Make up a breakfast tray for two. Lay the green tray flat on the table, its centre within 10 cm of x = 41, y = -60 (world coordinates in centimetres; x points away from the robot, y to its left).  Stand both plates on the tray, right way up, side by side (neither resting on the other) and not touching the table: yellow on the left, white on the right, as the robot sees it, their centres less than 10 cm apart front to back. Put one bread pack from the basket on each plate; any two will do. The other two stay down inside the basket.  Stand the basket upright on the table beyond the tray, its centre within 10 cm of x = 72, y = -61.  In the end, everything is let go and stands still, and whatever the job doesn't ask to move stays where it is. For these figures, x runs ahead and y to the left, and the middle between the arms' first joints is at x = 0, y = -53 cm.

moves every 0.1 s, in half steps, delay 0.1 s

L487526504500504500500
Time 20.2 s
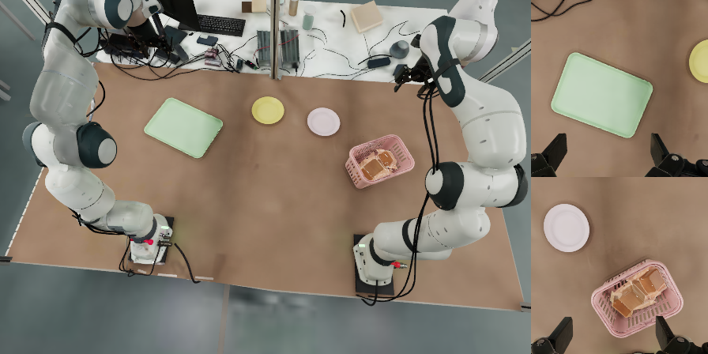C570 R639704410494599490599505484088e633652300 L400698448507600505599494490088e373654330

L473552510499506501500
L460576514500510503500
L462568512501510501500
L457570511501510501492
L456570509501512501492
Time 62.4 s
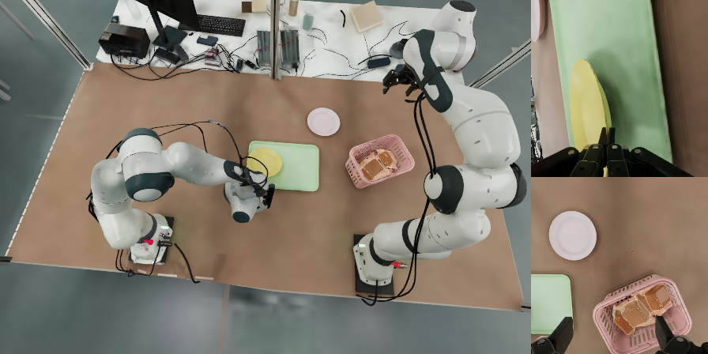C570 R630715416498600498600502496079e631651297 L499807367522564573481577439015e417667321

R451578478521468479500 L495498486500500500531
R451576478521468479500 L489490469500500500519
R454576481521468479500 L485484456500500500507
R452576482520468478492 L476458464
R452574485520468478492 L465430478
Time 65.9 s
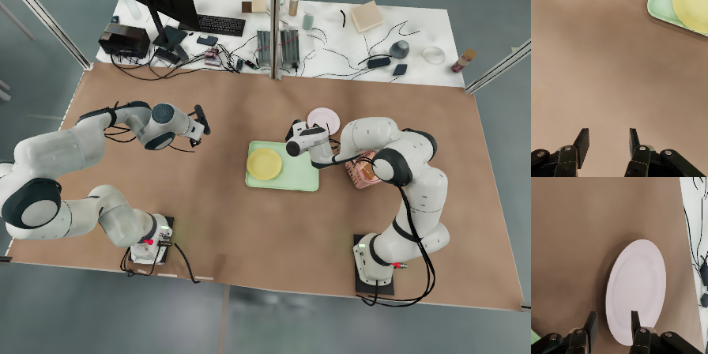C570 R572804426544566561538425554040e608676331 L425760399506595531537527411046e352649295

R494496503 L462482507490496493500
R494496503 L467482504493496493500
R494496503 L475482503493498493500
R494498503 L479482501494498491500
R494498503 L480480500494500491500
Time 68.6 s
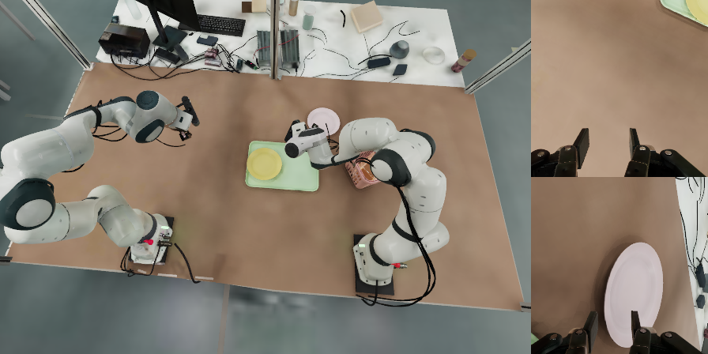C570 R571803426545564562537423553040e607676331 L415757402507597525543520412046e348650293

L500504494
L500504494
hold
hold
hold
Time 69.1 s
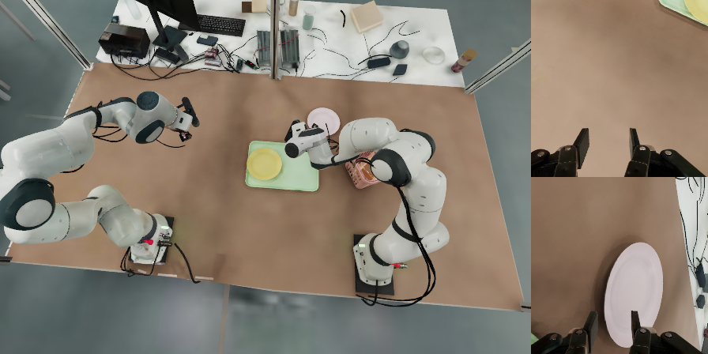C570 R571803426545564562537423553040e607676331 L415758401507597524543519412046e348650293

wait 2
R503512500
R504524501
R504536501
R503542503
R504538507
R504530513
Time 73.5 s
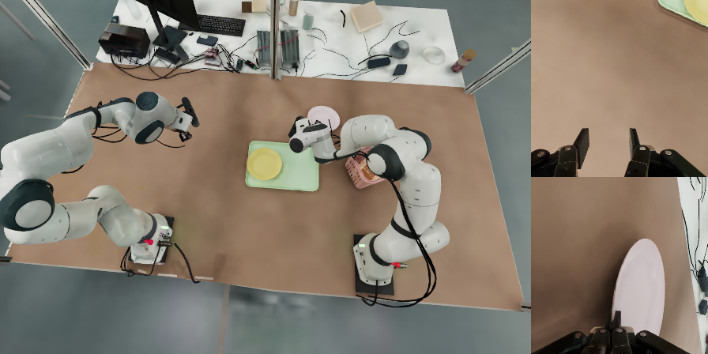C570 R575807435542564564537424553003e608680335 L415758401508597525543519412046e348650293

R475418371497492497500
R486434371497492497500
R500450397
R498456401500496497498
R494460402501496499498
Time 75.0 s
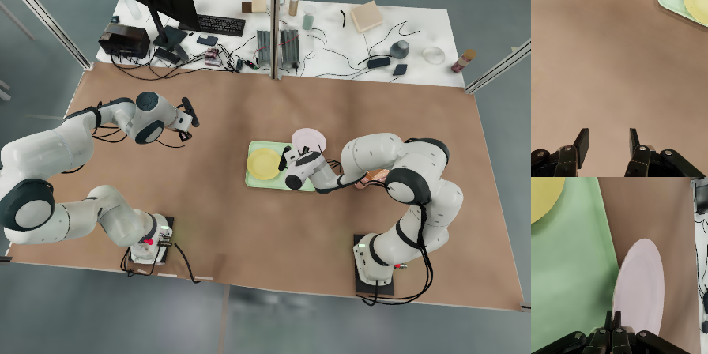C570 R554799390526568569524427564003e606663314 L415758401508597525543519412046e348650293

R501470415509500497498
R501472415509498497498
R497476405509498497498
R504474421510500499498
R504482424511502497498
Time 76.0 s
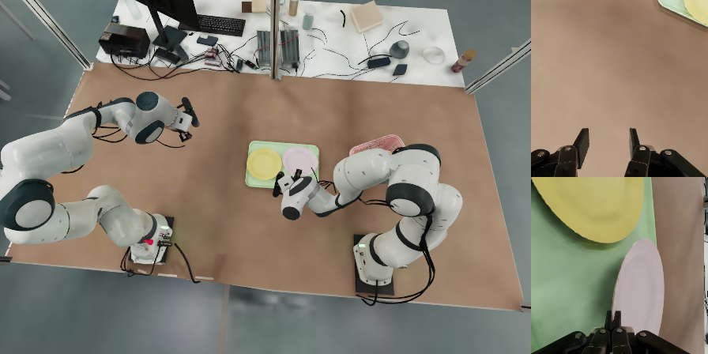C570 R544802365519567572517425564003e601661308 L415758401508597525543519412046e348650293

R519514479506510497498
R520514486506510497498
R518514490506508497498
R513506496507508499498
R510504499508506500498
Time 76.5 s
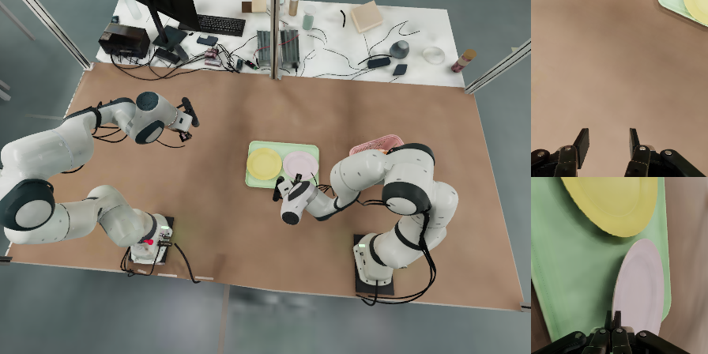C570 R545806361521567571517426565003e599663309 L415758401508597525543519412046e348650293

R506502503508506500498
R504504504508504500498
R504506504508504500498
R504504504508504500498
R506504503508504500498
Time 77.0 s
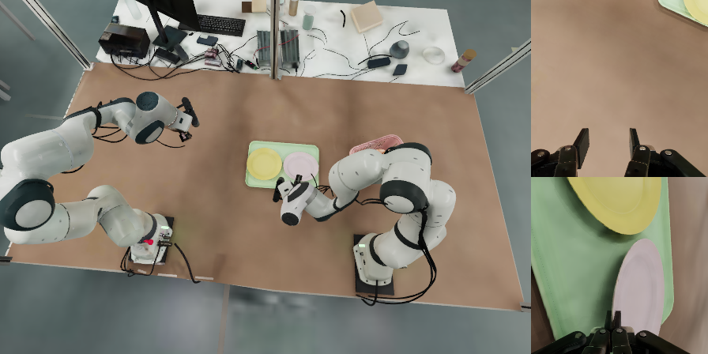C570 R546808361521566572518425564003e598664310 L415758401508597525543519412046e348650293

R506502503506504500498
R506502503506504500498
R506500503506504500498
R506500503506504500498
R506500503506504500498
R506500503506504500498
R506500503506504500498
R504500501506504500498
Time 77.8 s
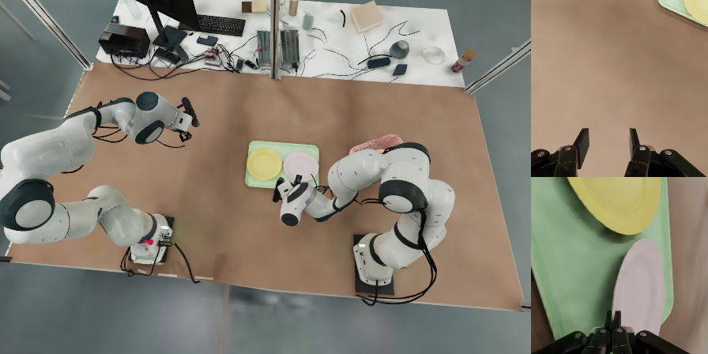C570 R546808361522566572518425563003e598664310 L415758401508597525543519412046e348650293

R504500501
hold
R501496501
R501496501
R501496501
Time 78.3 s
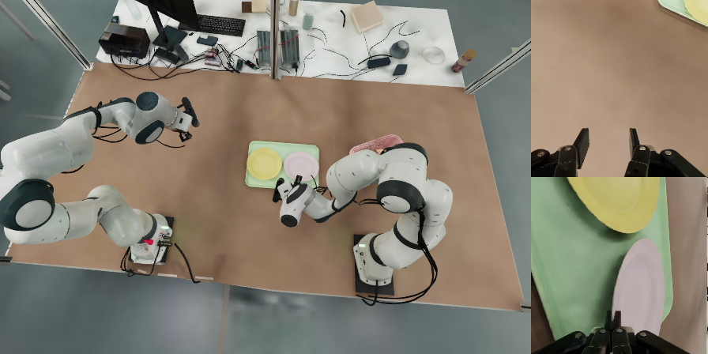C570 R546808362523565573519424562003e597665311 L415758401508597525543519412046e348650293

R501496501
R501496501
R503496500
R503496500
R501496501
R501496501
R501496501
R500496500
R500496500
hold
R500502500
R500508500
R500508500500500500540
R500508500500500500540
R500506500500500500540
R499504501500500500528
R499502501500498500514
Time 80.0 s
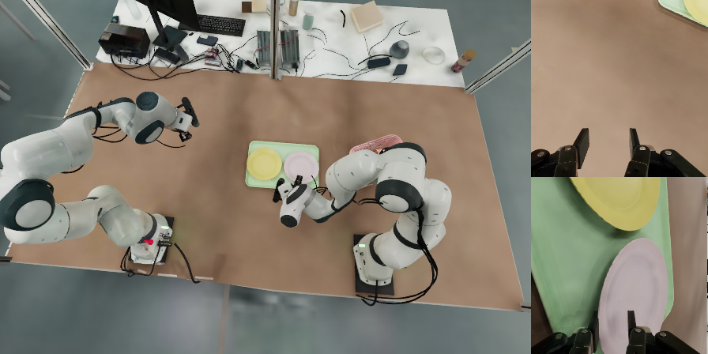C570 R547809361523564573519424562039e596666311 L415758401508597525543519412046e348650293

hold
hold
hold
hold
hold
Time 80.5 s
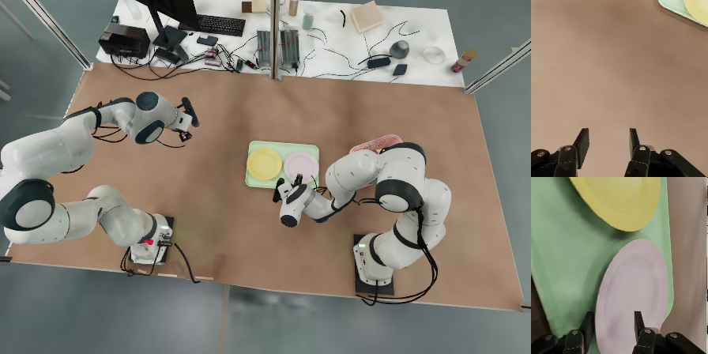C570 R547809362523564573519423561047e596666311 L415758401508597525543519412046e348650293

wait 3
R492490474
R485478450
R495454455494510514500
R513432465490522527500
R536410488488530537500
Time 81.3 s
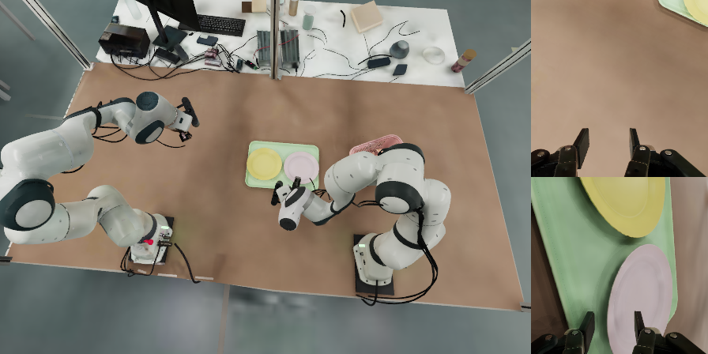C570 R543809357521566572522425563047e597664309 L415758401508597525543519412046e348650293

R557396501487534541500
R576392507487536541500
R585394504488538539500
R588402501488538537506
R589410502487538535506
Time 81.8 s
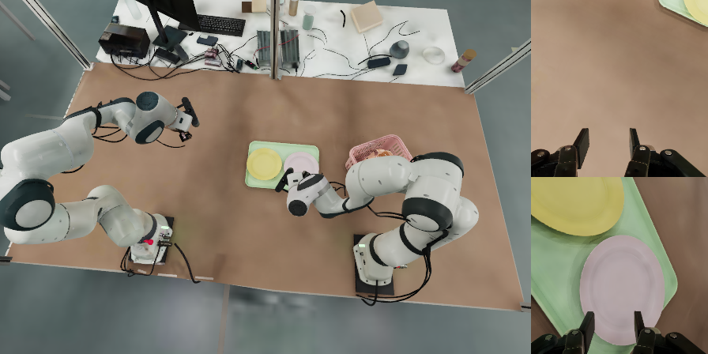C570 R548796358517578560553442562047e609654295 L415758401508597525543519412046e348650293

R589416505485536534510
R589420508485536534500
R589424511485538534507
R589428511487538532500
R588432510485538531507
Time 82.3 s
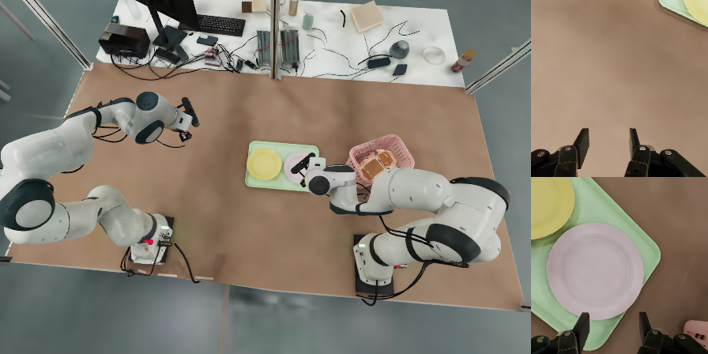C570 R563784361513589544580465548060e622648276 L415758401508597525543519412046e348650293

R583436505485538531500
R578438502485538531507
R576442501484540530500
R578444499483540528507
R579446498481540527500
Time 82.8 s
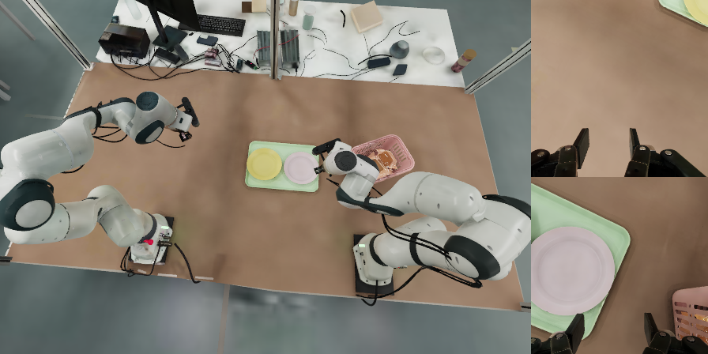C570 R578775365507595530595485526068e632648266 L415758401508597525543519412046e348650293

R579450498478540527507
R576452498477542525500
R574452498476542524508
R568450504477542522500
R572448511483544520513
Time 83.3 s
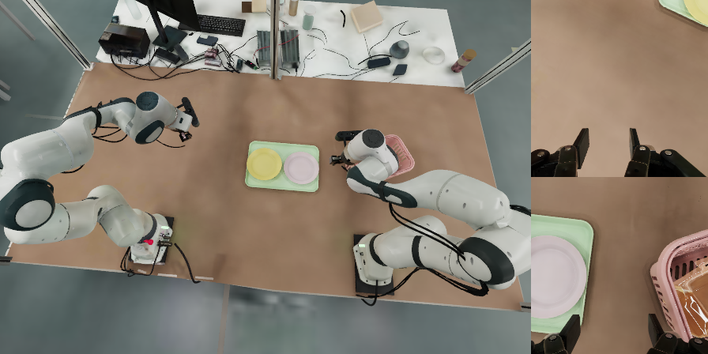C570 R594770366501599515600499498080e639649262 L415758401508597525543519412046e348650293

R578450516488546517509
R585452518494550514508
R589452517497554514500
R559460509500540511500
R561460508500540511500
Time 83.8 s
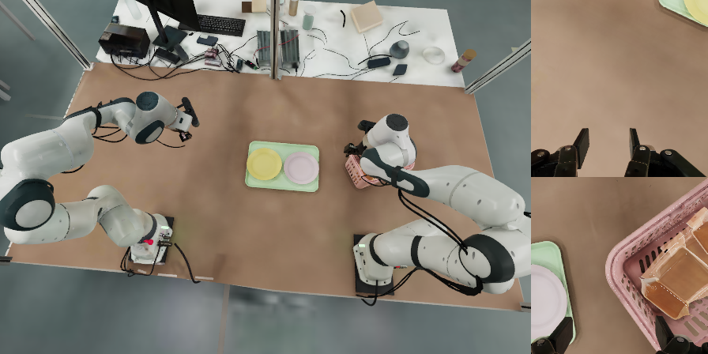C570 R609766370499600509596503472088e641649260 L415758401508597525543519412046e348650293

R562462509500544511500
R548466506501536510500
R559466509501540510500
R566466511501544510500
R551468506501536510500
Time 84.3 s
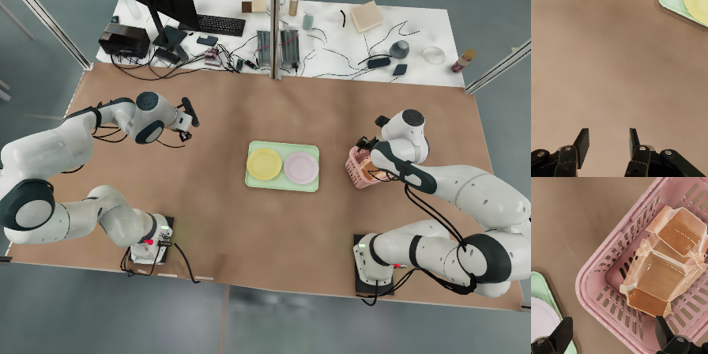C570 R620764373499600509587505450088e640650258 L415758401508597525543519412046e348650293

R559468512501540510500
R566470514500544511500
R549474510501536510500
R559478515500538511500
R565484518500544511500
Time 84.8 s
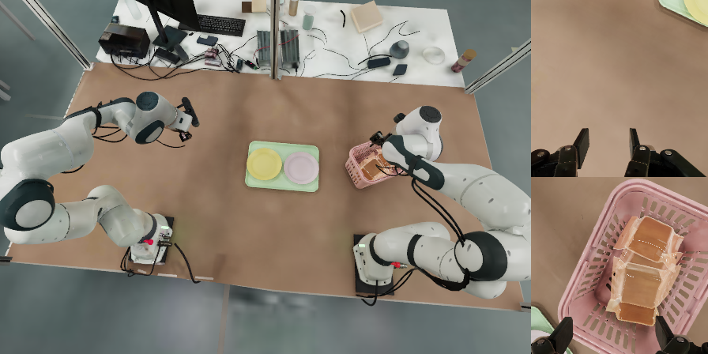C570 R634761375499599510571508430088e639650257 L415758401508597525543519412046e348650293

R552486516500536508500
R561492522498540510500
R568498526498544510500
R552500525497536508500
R562510529499534507500
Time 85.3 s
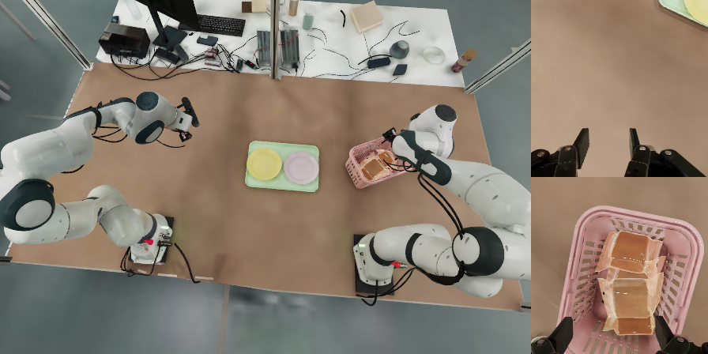C570 R645761376498599510553510416088e638649259 L415758401508597525543519412046e348650293

R562516532500534508500
R560518533501532507500
R552526530501524507500
R539530529501514504500
R528532526501508504500
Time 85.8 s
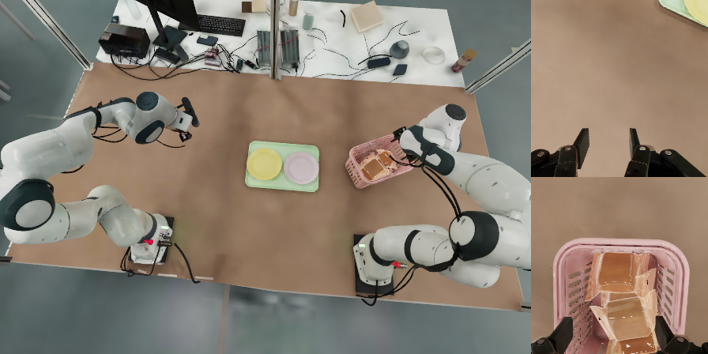C570 R655766379498600509538509408088e637648266 L415758401508597525543519412046e348650293

R521528524503504506500
R518522524504502504500
R517514523504500504500
R514510520504500504500
R514508520504500504500
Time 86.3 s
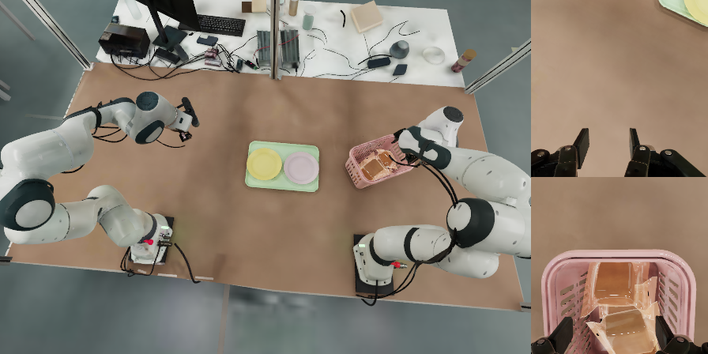C570 R659772380498600508535508407088e637648272 L415758401508597525543519412046e348650293

R515508519504498504500
R515508519504498504500
R514504517504498504500
R511500517504498504500
R507496516504498504500
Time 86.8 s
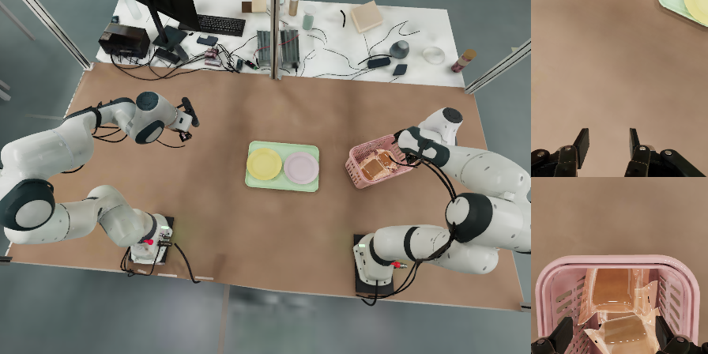C570 R660775381498600508535508407088e638648275 L415758401508597525543519412046e348650293

R505492517506498506500
R504492516506498506500
R505492514506498506500
R505492514504498504500
R505492514504498504500
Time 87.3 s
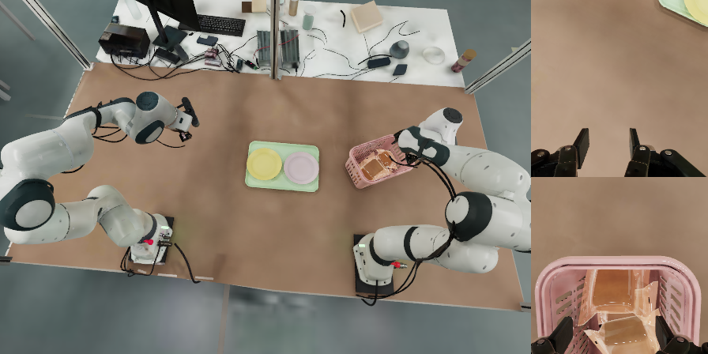C570 R660775381498600508535508407088e638648276 L415758401508597525543519412046e348650293

R505492514504498504500
R505492514504498504500
R505492514504498504500
R505492514504498504500
R507494513
R506496509
R501500504
R497500503
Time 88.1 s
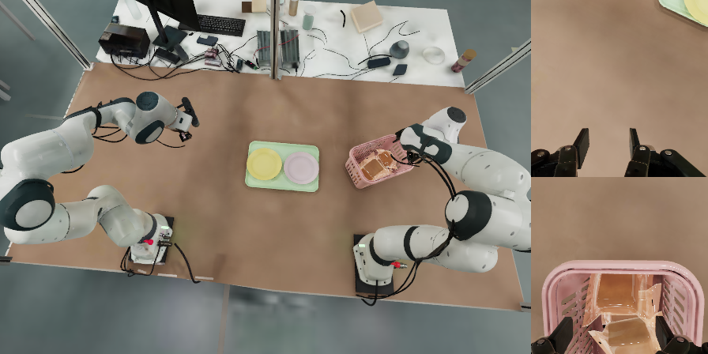C570 R662774382496599510535510407088e638648276 L415758401508597525543519412046e348650293

R496500501
R496500501
R496500501
R496500501
R497500503
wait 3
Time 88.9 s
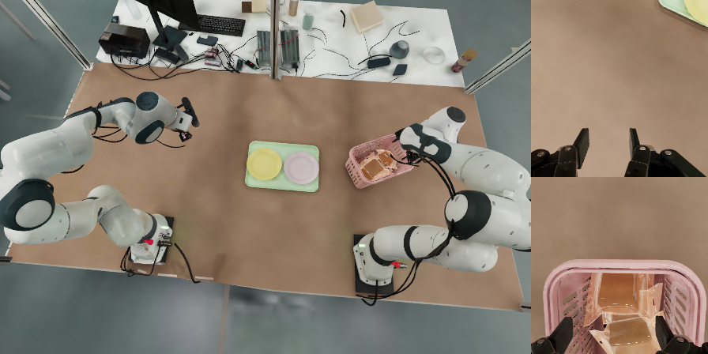C570 R661774383496599510536511407088e637648277 L415758401508597525543519412046e348650293

hold
R497520500499502499500
R494538500496502499500
R494558500494502497500
R493572499494502497500
R494582500
R493584499
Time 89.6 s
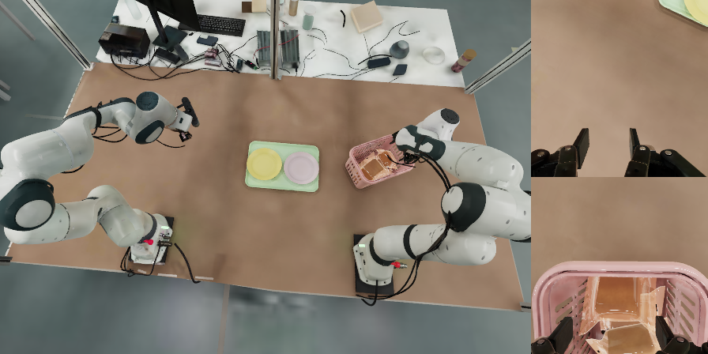C570 R661782384497600508535508407088e637649284 L415758401508597525543519412046e348650293

R493560496
R493554496
R490544496
R489538497
R489530497
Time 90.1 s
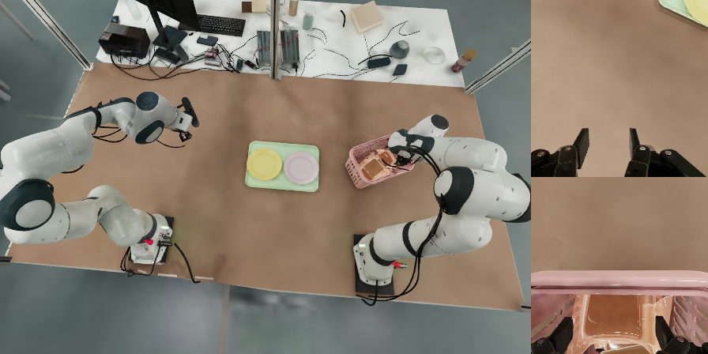C570 R661793384497600507534507406088e637650294 L415758401508597525543519412046e348650293

R487528496
R487524496
R487520496
R487514496
R489514497
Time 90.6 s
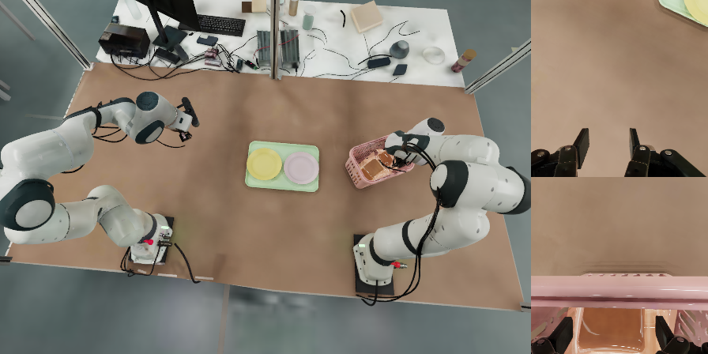C570 R661798384497600507534507406088e636652299 L415758401508597525543519412046e348650293

R489514497
R487516498
R489514497
R489510497
R489504497
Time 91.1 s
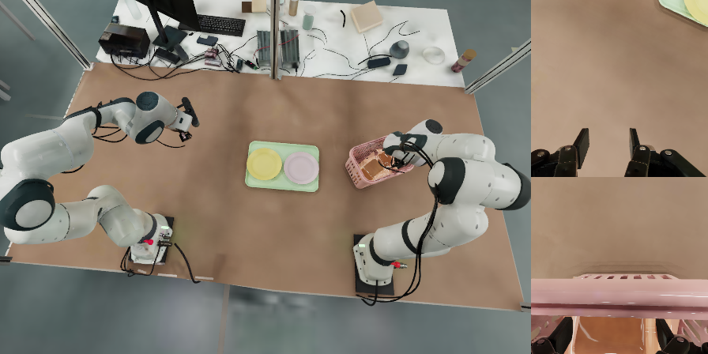C570 R661801384497600507534507406088e636653301 L415758401508597525543519412046e348650293

R490500498500500500460
R490498498500500500460
R490496498500500500460
R490496498500500500460
R489498497500500500460
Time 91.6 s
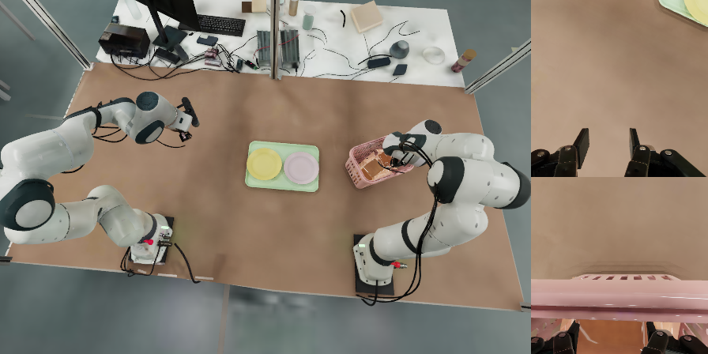C570 R661801384497600507535507406064e636653302 L415758401508597525543519412046e348650293

R489498497500500500460
R489498497500500500460
R489498497
R489498497
R490498498
R492498497
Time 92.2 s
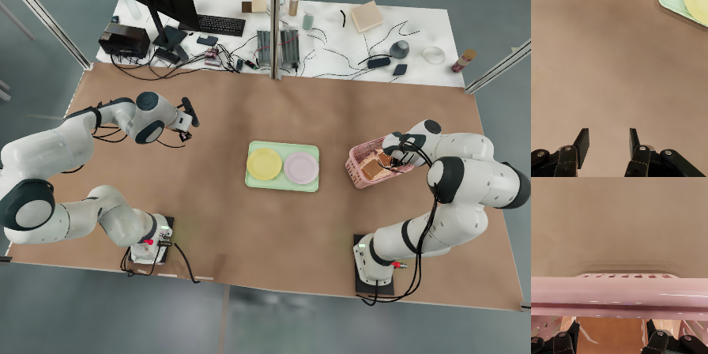C570 R660801385497600507535507407064e636653302 L415758401508597525543519412046e348650293

R496498496
R499498496
R500498494
R500498494
R500498494
R500498494
R500498494
R500498494
R499498496
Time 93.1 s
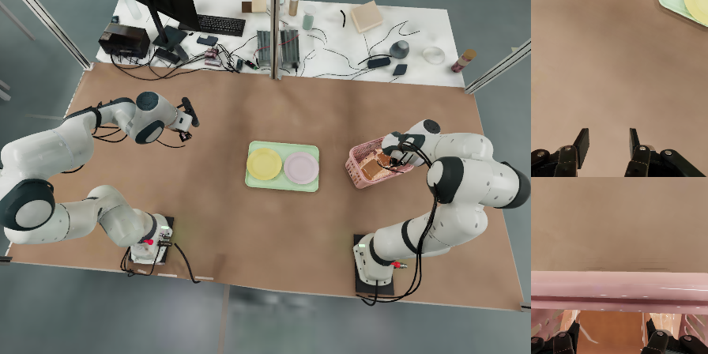C570 R660801385497600507535507407064e636653302 L415758401508597525543519412046e348650293

R499498496
R499498496
R499498496
R499498496
R499498496
R499498496
R499498496
R499498496
R497498497
R497496497
R497496497
R497496497
R497496497
R497496497
R497496497
R499496499
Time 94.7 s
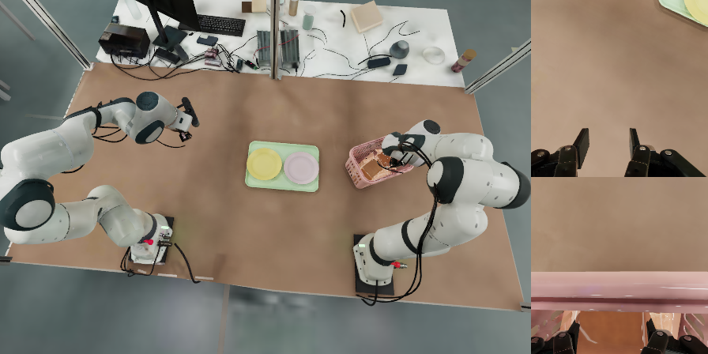C570 R660801384497600507534507406064e636653302 L415758401508597525543519412046e348650293

hold
hold
R499464499
R496428496
R479386484
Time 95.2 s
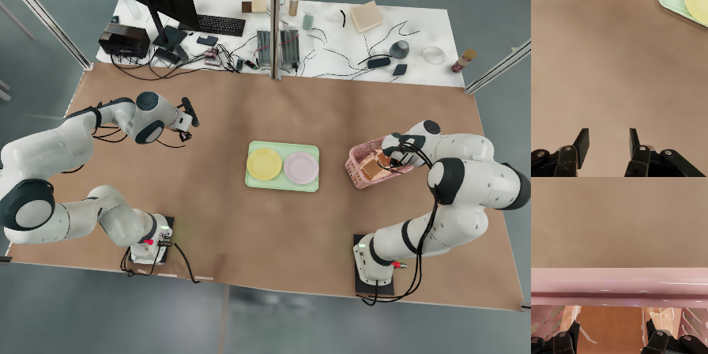C570 R659799384498600506534507406064e636652297 L415758401508597525543519412046e348650293

R463354477
R448338478
R437336481
R427370488504498499490
R422406492
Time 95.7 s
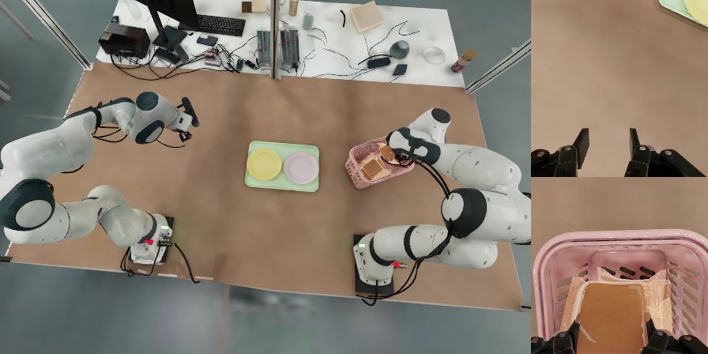C570 R651776381497600506534507406064e636648278 L415758401508597525543519412046e348650293

R421436496503496494490
R442464501500496494490
R441474502501494493490
R436476503504494490490
R424474505506492489490
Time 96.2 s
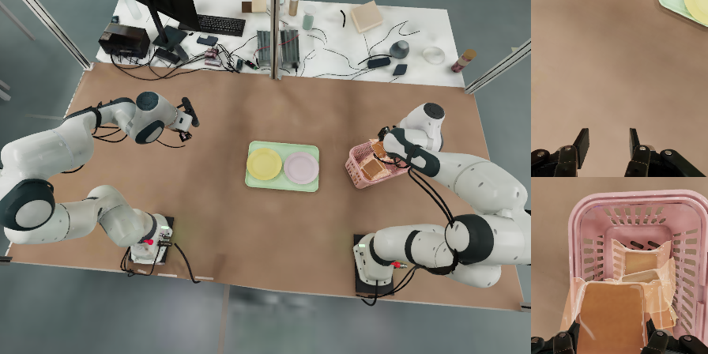C570 R635765380498600509536509407064e634648265 L415758401508597525543519412046e348650293

R435474505507494490490
R432474505509492489490
R431478506509492489490
R421480508510492487490
R433484509510492490490
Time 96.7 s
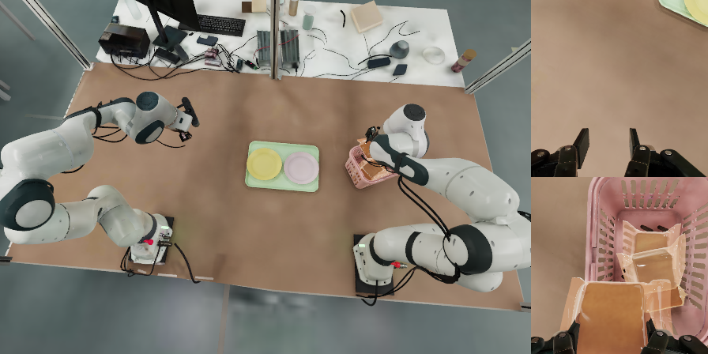C570 R622763379502599512541510409064e633648262 L415758401508597525543519412046e348650293

R429486510510492490490
R428488512510492490490
R418490513511492489490
R431490512510492490490
R426494513509492489490
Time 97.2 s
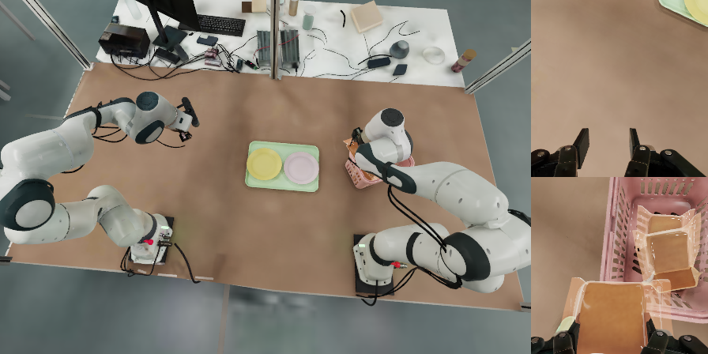C570 R607762379507598517545512412064e630649261 L415758401508597525543519412046e348650293

R421498516509492489490
R409500519509490489490
R421502522506492492490
R415506524506492492490
R409508530506492492490
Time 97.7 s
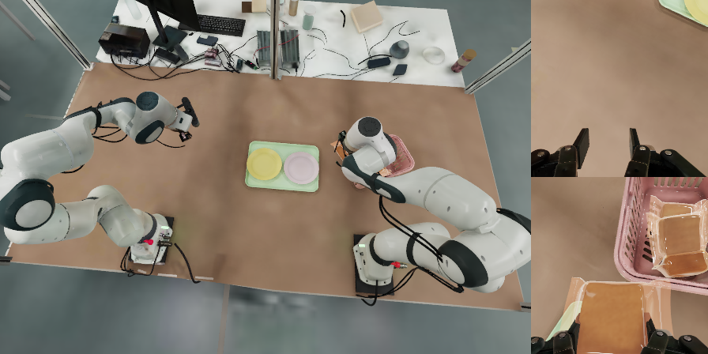C570 R594761377513596523550514414064e627649261 L415758401508597525543519412046e348650293

R396512534504490490490
R406512533501492493490
R402516534501492493490
R399518534501492493490
R392520533503490492490
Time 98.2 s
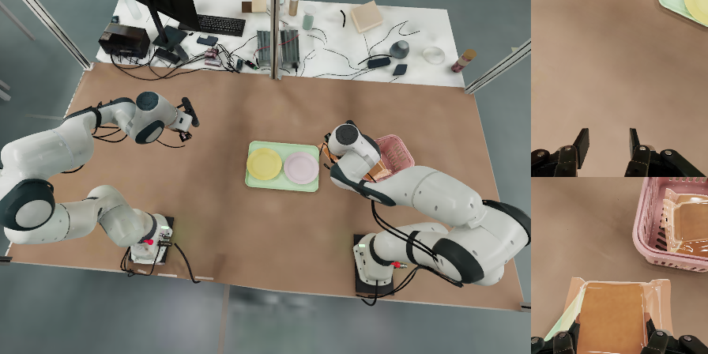C570 R580763377518594529555515418064e624648265 L415758401508597525543519412046e348650293

R406518530499492493490
R403520530499492493490
R402522531500494492490
R391524531502494490490
R405524529499494493490
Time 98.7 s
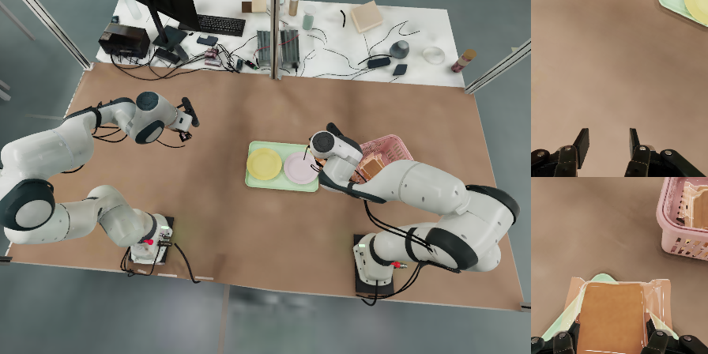C570 R564765378522591535560516422064e620649275 L415758401508597525543519412046e348650293

R401526527499494493490
R396528528499494493490
R387532527499494490490
R399530523497496494490
R395536521497496494490
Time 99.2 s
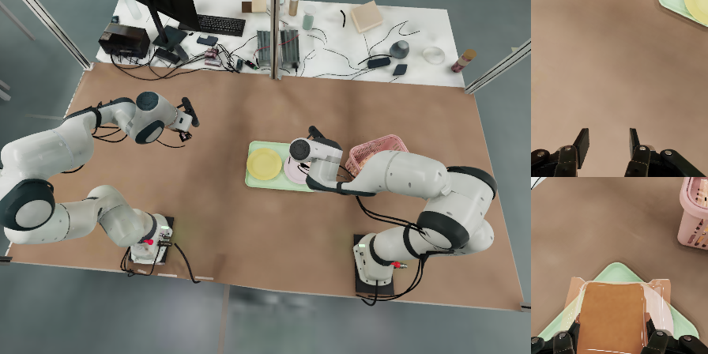C570 R552768378526588539564514425064e616650287 L415758401508597525543519412046e348650293

R395540524499494493490
R387542524499494490490
R401538521499496493490
R398544521497496494490
R398548524499496493490
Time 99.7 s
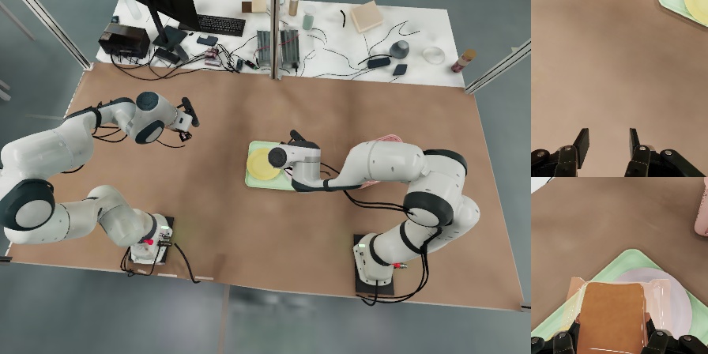C570 R537773379530585543569513428064e609655301 L415758401508597525543519412046e348650293

R392552524499496490490
R408548523497498491490
R408558523497498491490
R408566526499498490490
R405572526500498489490
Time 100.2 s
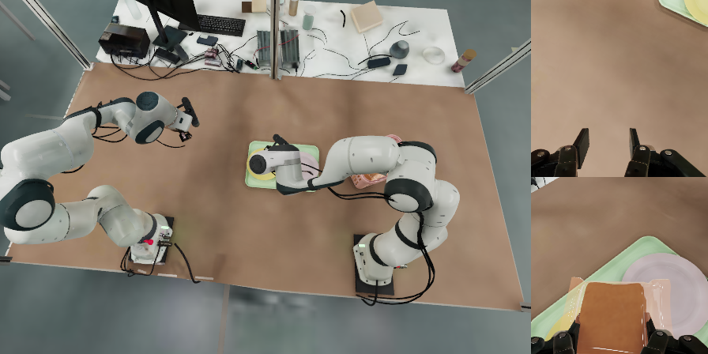C570 R522779379533582547573510432064e599665312 L415758401508597525543519412046e348650293

R419564523499500490490
R423576522499502493490
R428584523497502494490
R430590526497502494490
R440582525497504494490
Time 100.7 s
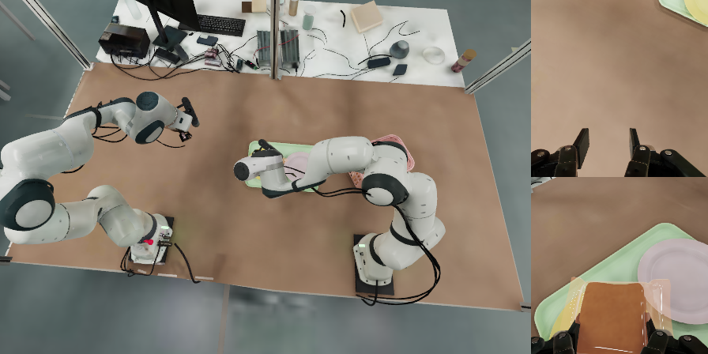C570 R510789380535579550575508435064e588676318 L415758401508597525543519412046e348650293

R454582522497504497490
R467578521
R479572521
R484566521
R484554518
